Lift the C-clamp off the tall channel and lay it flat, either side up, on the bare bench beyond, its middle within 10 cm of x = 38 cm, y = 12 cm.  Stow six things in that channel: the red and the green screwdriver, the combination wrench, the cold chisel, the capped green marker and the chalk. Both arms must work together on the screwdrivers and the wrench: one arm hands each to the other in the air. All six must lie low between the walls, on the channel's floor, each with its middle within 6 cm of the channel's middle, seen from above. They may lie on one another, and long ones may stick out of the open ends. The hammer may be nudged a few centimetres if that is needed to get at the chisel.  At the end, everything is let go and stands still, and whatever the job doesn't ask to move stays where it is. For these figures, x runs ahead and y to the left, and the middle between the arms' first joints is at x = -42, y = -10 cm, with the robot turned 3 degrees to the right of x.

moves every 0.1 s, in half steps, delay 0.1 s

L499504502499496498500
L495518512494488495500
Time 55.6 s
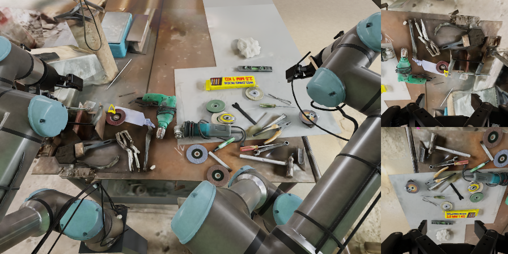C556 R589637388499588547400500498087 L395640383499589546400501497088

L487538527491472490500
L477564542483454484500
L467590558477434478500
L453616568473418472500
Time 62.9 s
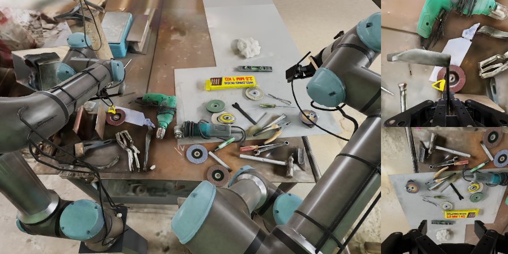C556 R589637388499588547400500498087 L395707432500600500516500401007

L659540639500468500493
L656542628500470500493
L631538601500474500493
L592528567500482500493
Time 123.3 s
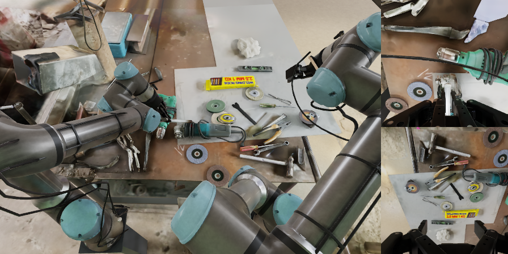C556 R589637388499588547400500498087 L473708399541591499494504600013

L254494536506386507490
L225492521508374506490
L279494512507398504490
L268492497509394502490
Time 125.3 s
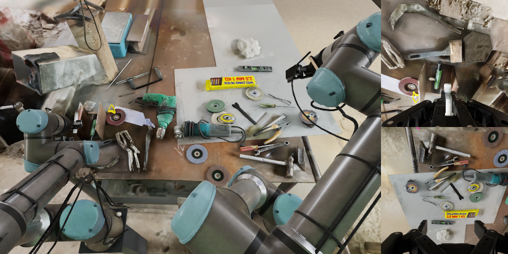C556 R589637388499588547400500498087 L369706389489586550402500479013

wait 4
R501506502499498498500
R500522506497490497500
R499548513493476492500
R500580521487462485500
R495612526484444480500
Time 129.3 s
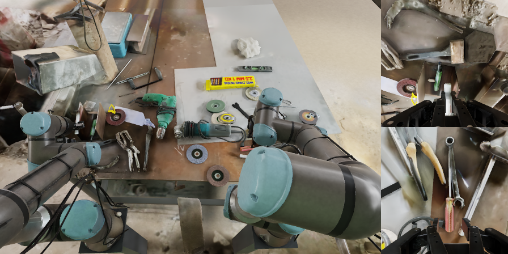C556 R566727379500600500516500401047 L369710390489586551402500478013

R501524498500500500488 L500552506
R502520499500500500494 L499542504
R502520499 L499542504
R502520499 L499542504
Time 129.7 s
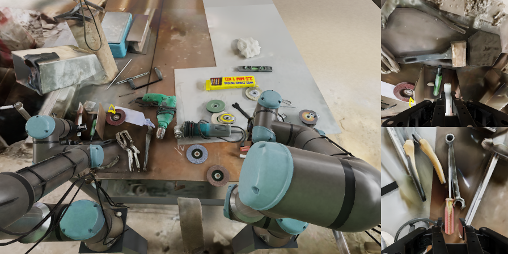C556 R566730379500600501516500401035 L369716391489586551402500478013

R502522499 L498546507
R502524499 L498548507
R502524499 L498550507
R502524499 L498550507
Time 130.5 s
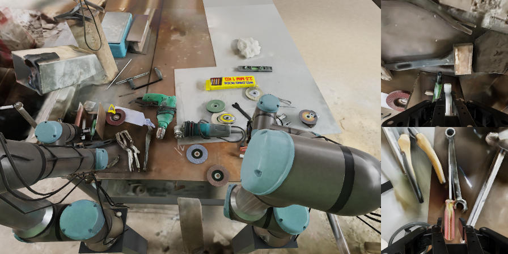C556 R567735379500600501516501401035 L369727393489586551402500479013

R500516500 L499532502
R500518500 L499532502
R500522500 L499532502
R500520500 L499528502
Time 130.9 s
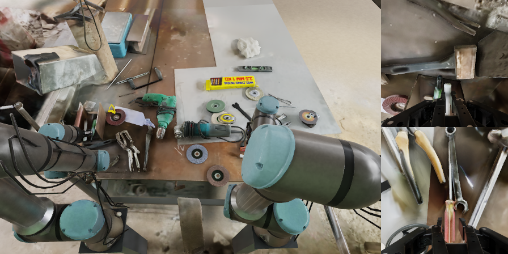C556 R567737379500600501516501401035 L369731394489586551402500479013

R500518500 L499522502
R500514500500500500465 L498516501498500501514
R500510500500500500465 L498512501498500501510
R500506500498500501465 L498508499498500501510
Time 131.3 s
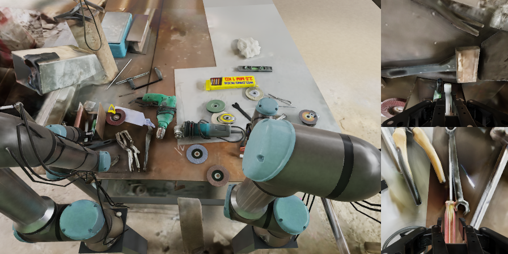C556 R567739379500600501516501401035 L369734394489586550402500479013

L498504501500500500510
R500502500498500501475 L498502501500500500505
R500502500500500500480
R500496500500500500480 L499492496
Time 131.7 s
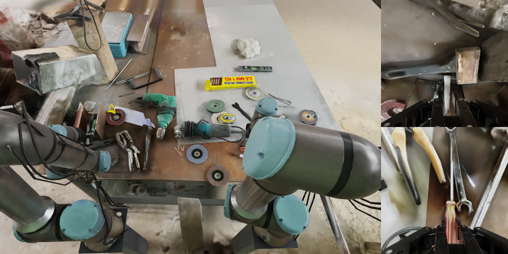C556 R567740379500600500516500401020 L369734394489586550402500479022

R499490498500500500480 L500486494
R499462498 L501458481
R499436498 L502432470
R501412502 L503410460
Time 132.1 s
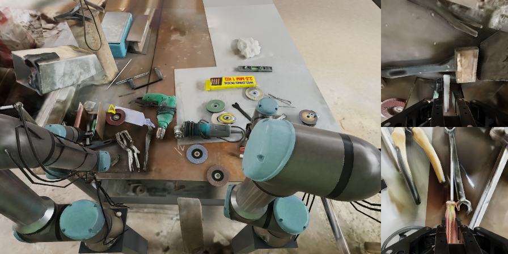C556 R567739379500600500516500401020 L369732393489586550402500479022

R501398502 L503396453
R501398502 L504388449500500500509
R500402500 L505382446500500500509
R500426500 L505408459500500500509
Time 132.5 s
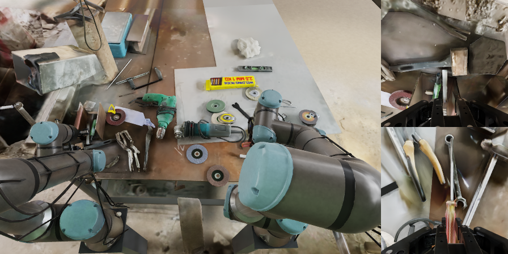C556 R567729379500600500516500401020 L369723389489586550402500479022

R500450500 L504436470500500500509
R500470500 L503464482
R500484500 L502482491
R501492502 L501490496
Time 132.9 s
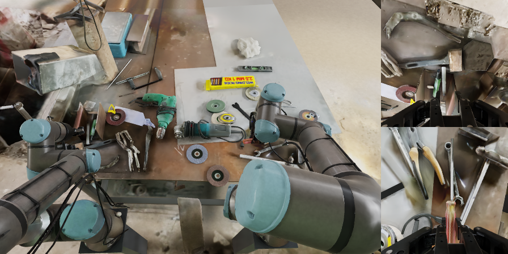C556 R567721379500600500516500401020 L370712384489586550402500478031

R501496502 L501494498
hold
hold
hold
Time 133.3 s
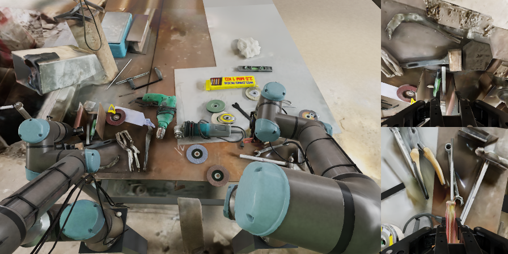C556 R567720379500600500516500401020 L370711384489586550402500479031

hold
hold
hold
hold
hold
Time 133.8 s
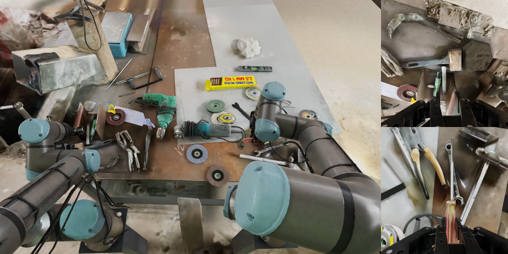C556 R567720379500600500516500401020 L370711384489586550402500479031

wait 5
R496498501500492500490
R491496505500480500490
R484494511500466500490
R477492515500452500490
R473490520500438500490
R465488523500426500490
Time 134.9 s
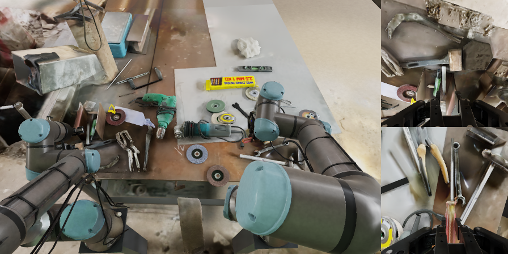C556 R565720380500600500528500404020 L370711384489586550402500479031

R460486526500416500490
R454486528500406500490
R450484529500400500490
R446484528500396500490
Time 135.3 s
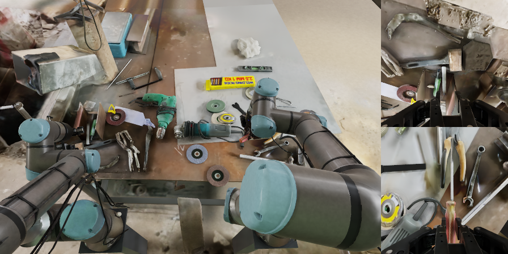C556 R561718383500600500558500419020 L370711384489586550402500479031

R444484529500392500490
R441486527500392500490
R441486526500394500490
R442486523500396500490
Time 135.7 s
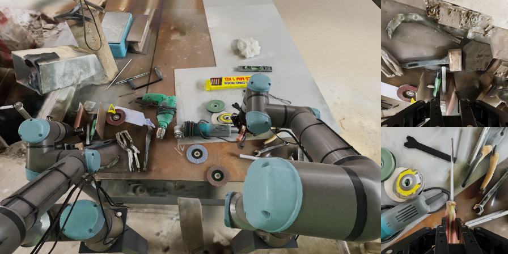C556 R555717386500600500584500446020 L370711384489586550402500479031

R444488522500402500490
R447488519500410500490
R451490518500418500490
R458492514500430500490
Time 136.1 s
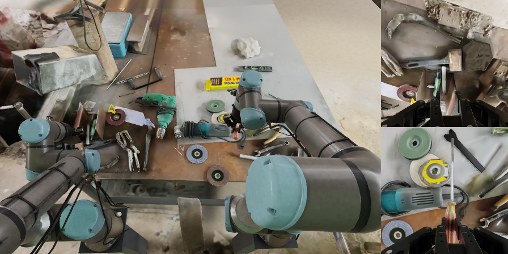C556 R547715389500600500600500491020 L370711384489586550402500479031

R466492512500444500490
R473494508500460500490
R483496505500474500490
R490498503500484500490
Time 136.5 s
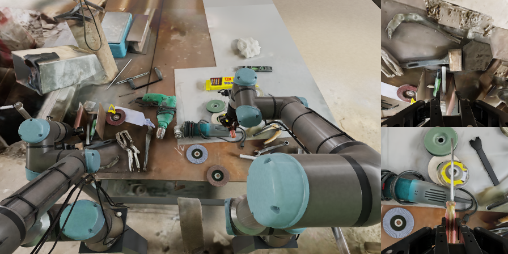C556 R543714390500600500599500515020 L370711384489586550402500479031

R495498504500492500490
hold
hold
hold
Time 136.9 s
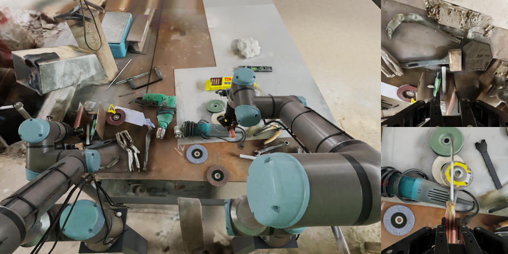C556 R542714390500600500598500520020 L370711384489586550402500479031

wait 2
R498500501500498500490
R494500502500492500490
R488498501500480500490
R478496504500466500490
R471496506500452500490
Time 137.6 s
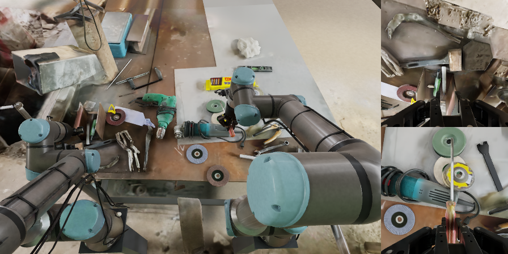C556 R541714391500600500597500524020 L370711384489586550402500479031

R461494509500438500490
R453494510500426500490
R445492512500416500490
R439492512500408500490
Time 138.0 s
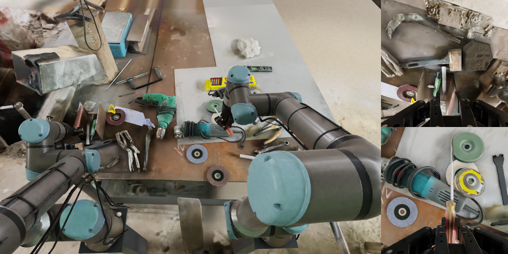C556 R537713392500600500589500546020 L370711384489586550402500479031

R432490511500400500490
R430490510500396500490
R425492507500394500490
R424492505500392500490
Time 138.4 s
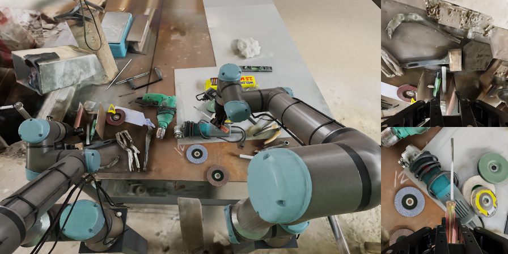C556 R530712393500600500567500574020 L370711384489586550402500479031

R424492505500394500490
R426492503500398500490
R430494502500402500490
R435494500500410500490
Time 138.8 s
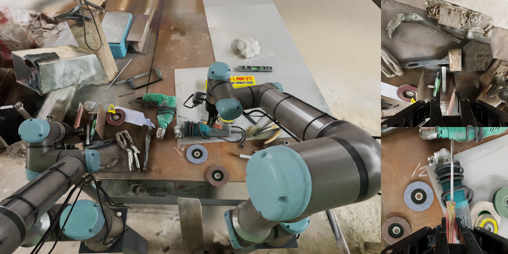C556 R520711394500600500524500597020 L370711384489586550402500479031

R441496498500420500490
R449496498500430500490
R458498498500444500490
R470498498500460500490
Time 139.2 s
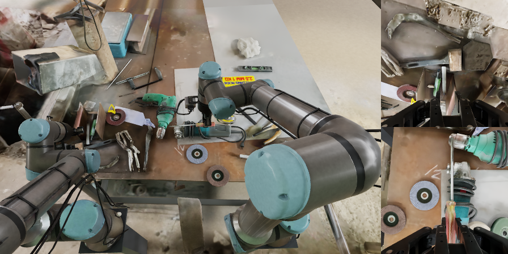C556 R514711394500600500493500600020 L370711384489586550402500479031

R481498499500474500490
R489500499500486500490
R496500499500492500490
hold
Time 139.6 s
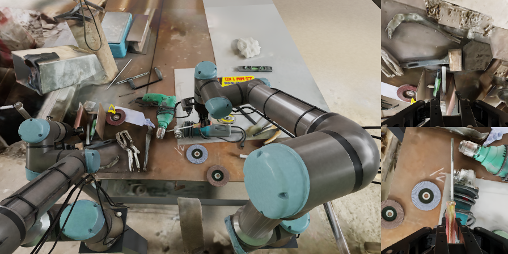C556 R510710394500600500477500597020 L370711384489586550402500479031

hold
hold
hold
L515500508500508500500
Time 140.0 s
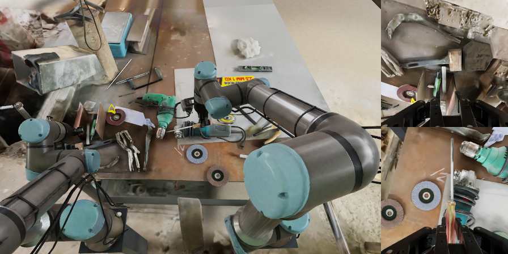C556 R510710394500600500475500597020 L370711384489586550402500479031

L558500527501526498500
L623500552503556495500
L703498574504588493500
L779492579507620490500
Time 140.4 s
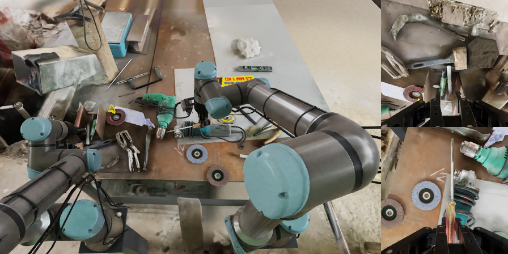C556 R510710394500600500475500597020 L376711386495586551401501488031

L739492562508602491500
L782488545512620490500
L712488526510588493500
L756484507516606489500
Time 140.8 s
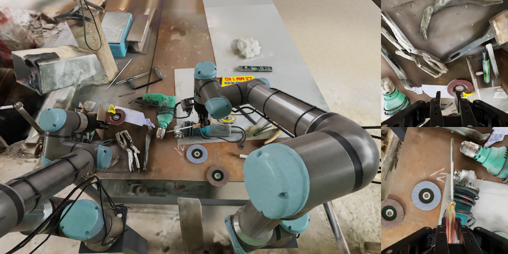C556 R510710394500600500475500597020 L406710395521584550406504533031

L793478482519622486500
L741480478517600487500
L759474454520610484500
L749472434522608483500
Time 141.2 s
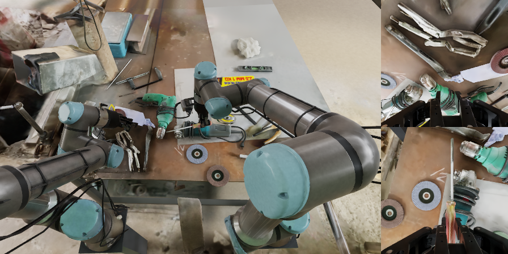C556 R510710394500600500475500597020 L434709395543580542426505567031

L734472424522602481500
L690476428518584484500
L628482446513558488500
L575490466508534493500
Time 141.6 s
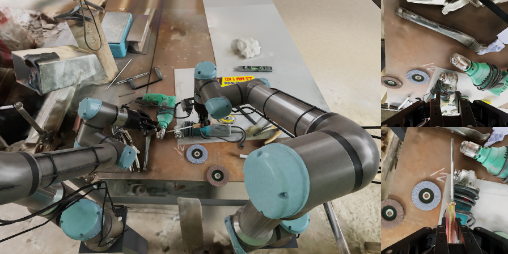C556 R510710394500600500475500597020 L464705387564573524464501593031

L541494482503518497500
L521496492501510498500
L510498497
L506500498
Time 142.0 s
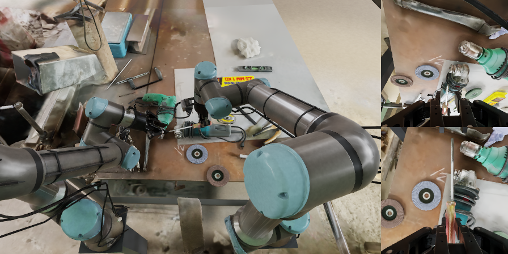C556 R510710394500600500475500597020 L471704384568571518474500597031

hold
hold
hold
hold
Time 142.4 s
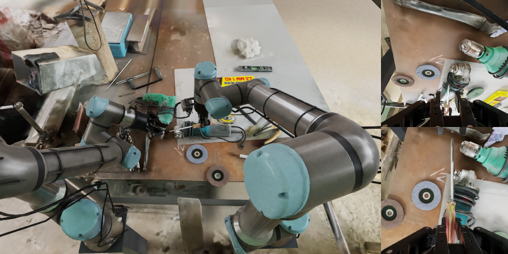C556 R510710394500600500475500597020 L472704384569571517476500597031

hold
L505508503
L514516504
L523524506
L529530506
L533534507
L533536507
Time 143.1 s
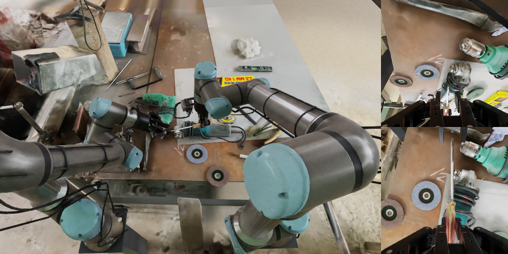C556 R510710394500600500475500597020 L474706385569571517476500597031

L526530505
L522524504501500502470
L518516503501500502470
L511510501500500500470
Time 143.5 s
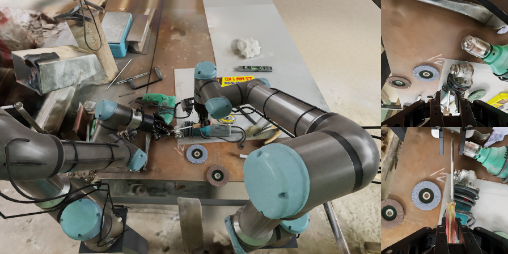C556 R510710394500600500475500597020 L477710385569571517476500597031

L506506500
L504504501500500500481
L504502499500500500495
L502502499500500500495
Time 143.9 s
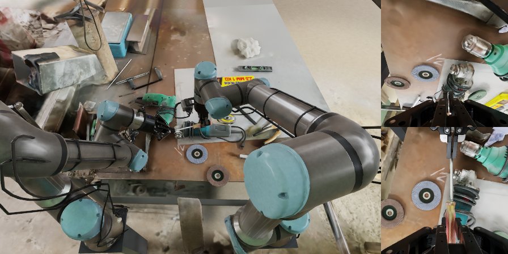C556 R510710394500600500475500597020 L478711386568571518475500597006

L501500498500500500495
L501500498
hold
R498498501500500500516
R498498501500500500516
R498498501500500500516
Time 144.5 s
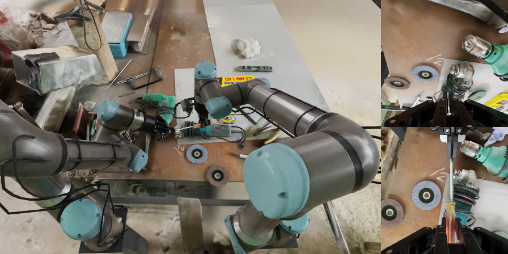C556 R510710394500600500475500597020 L478711386568571518475500597006

R498498501500500500516
R498488501500500500515
R498476499
R499466498
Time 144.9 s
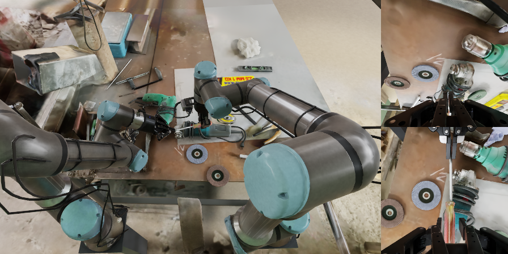C556 R510710394500600500475500597036 L478711386568571518475500597006

R500458500 L501498498
R500454500
R500452500
R500452500 L500498500
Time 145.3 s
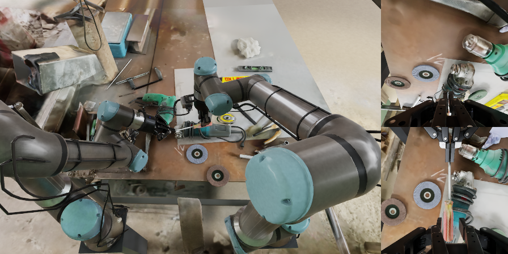C556 R510705394500600500475500597036 L478711386568571518475500597006

R500456500
R500424500 L499470502
R500390500 L499442502
R499402498 L501444502
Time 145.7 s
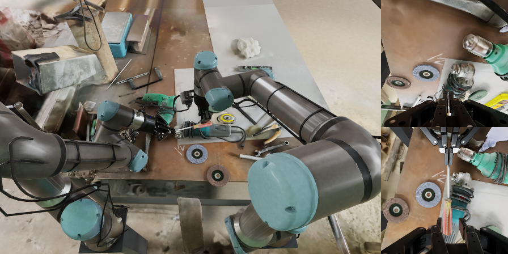C556 R510700394500600500475500597036 L478711385568571517475500597006

R499424498 L501454502
R501454498 L501472502
R501476498 L501486502
R500490500 L501492502
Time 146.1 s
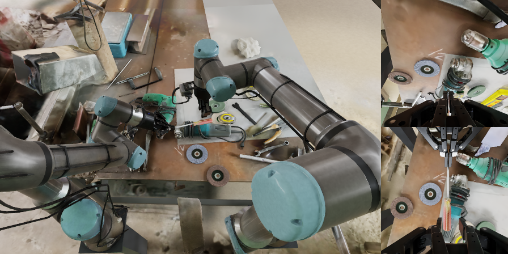C556 R510689394500600500475500597036 L478705385568571517475500597006

L501496502
hold
hold
R500504500
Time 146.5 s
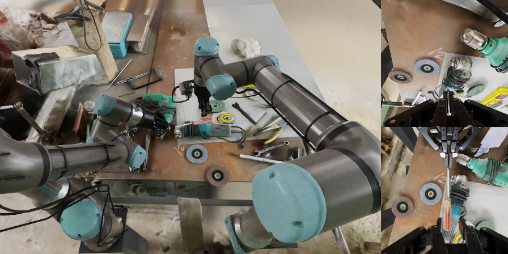C556 R510687394500600500475500597036 L479704386568571518475500597006

R500504500
R500504500
R500504500
hold
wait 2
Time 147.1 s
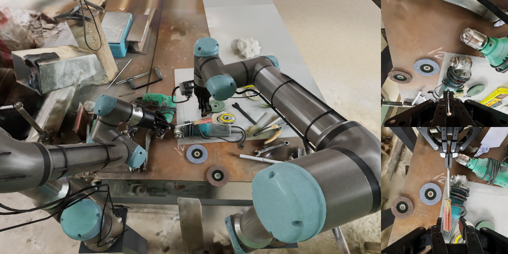C556 R510688394500600500475500597036 L479704386569571518475500597006

hold
L476504511499490502495
L418508540495466506495
L327516577491430511495
L219522602487388514495
L250518585489402512495
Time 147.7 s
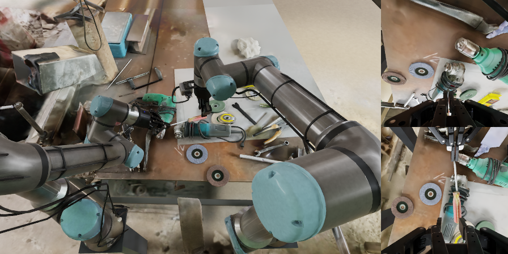C556 R510688394500600500475500597036 L473705388566572522468500595006

L176520573489374512495
L253512545492406507495
L184514523492380507495
L257508508495408506495
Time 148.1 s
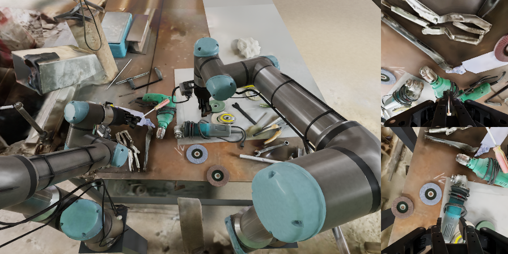C556 R510688394500600500475500597036 L435708400543577547425502566006

L198508479495386506495
L270506475497412503495
L235504448499398502495
L240502428501398502495
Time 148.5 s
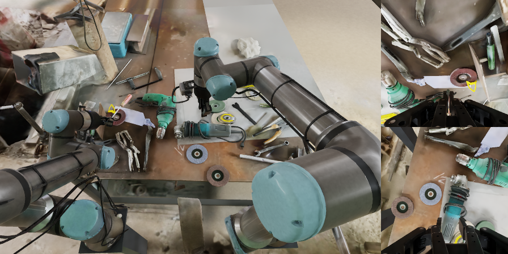C556 R510688394500600500475500597036 L406709400521579557406501534006

L294502437501418502495
L335500440501434502495
L396500457501458502495
L438498474501474502495
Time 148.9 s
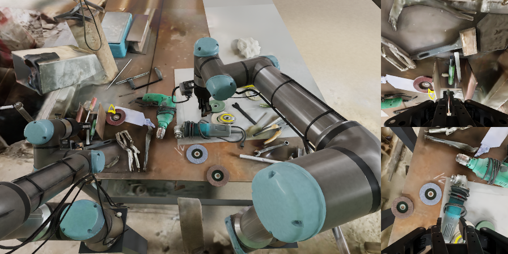C556 R510688394500600500475500597036 L377709393496579561400500494006

L466498485500486500495
L483498492500494500495
L493498496
hold
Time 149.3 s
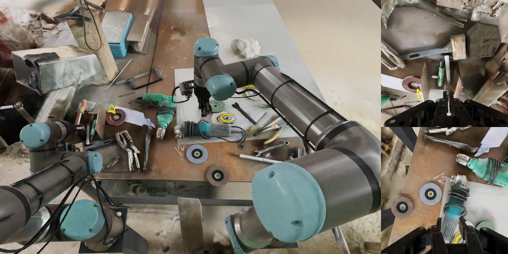C556 R510688394500600500475500597036 L371709390491579560401500486006

hold
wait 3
R504502499500504500500
R513506502500512500500
R526512505500526500500
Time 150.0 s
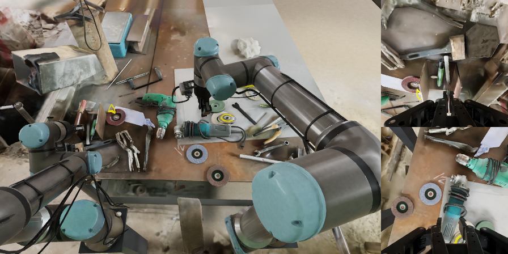C556 R510688394500600500475500597036 L371709390491579560401500486006

R545520510500544500500
R562528511500560500500
R577536513500576500500
R591542513500590500500
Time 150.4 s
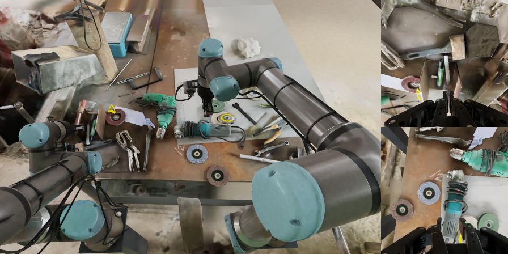C556 R514690395500600500491500600036 L371709390491579560401500486006

R601548512500602500500
R611552509500610500500
R614554505500616500500
R616556500500618500500
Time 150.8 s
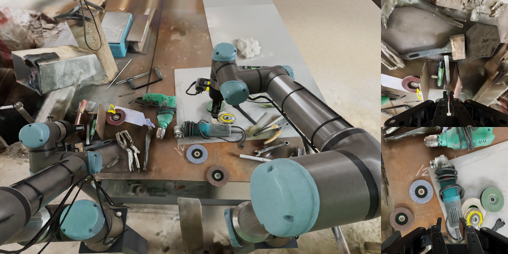C556 R526695396500600500531500595036 L371709390491579561401500486006

R613554496500618500500
R608552492500616500500
R601550489500608500500
R592546486500600500500
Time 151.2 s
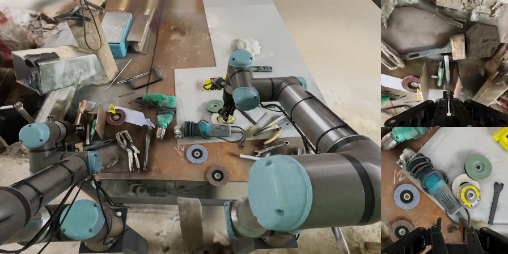C556 R539702396500600500572500570036 L371709390491579560401500486006

R579540485500586500500
R563532488500570500500
R547524490500552500500
R529516494500534500500
